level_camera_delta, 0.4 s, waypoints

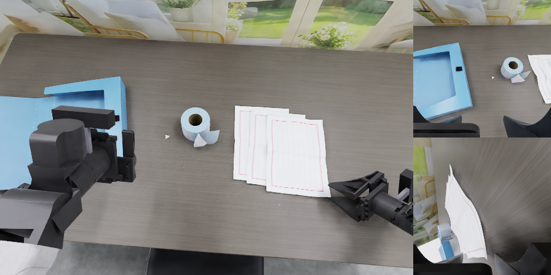R 344 709 172, -48 58 66, 32 82 -48, 53. L -194 537 203, 9 68 73, 99 -1 -11, 74. Camera 749, 0 90 43, 100 0 0

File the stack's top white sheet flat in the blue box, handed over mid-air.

R490509517498502499501 L500500500
